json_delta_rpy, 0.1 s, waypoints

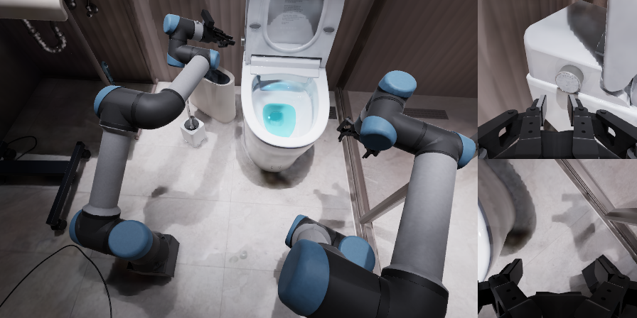R 333 -352 468, 1 -1 -100, -66 -75 0, 85. L 910 115 438, 38 -80 -47, -90 -43 0, 27. Camera -156 2 1195, 50 3 -87, 7 -100 0

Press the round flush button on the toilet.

{"right": {"position": {"x": 0.0, "y": 0.0, "z": -0.1}}, "left": {"position": {"x": -9.7, "y": 32.3, "z": 19.7}, "rotation": {"roll": 0.0, "pitch": -0.1, "yaw": 0.1}, "grip": 1.00}}
